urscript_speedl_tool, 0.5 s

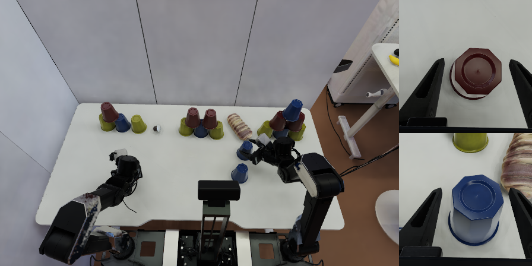R 223 897 526, -67 40 63, 68 0 73, 72. L -266 893 421, -17 67 72, 97 -1 23, 72. Camera 962, 2 83 55, 100 -2 0

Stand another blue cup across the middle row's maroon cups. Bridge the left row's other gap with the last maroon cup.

speedl(in_tool([-0.001, 0.000, 0.001, 0.01, 0.00, 0.00]), a=5) # right
rq_move(74) # right
speedl(in_tool([0.000, -0.001, 0.001, 0.00, 0.00, 0.00]), a=5) # left
rq_move(74) # left
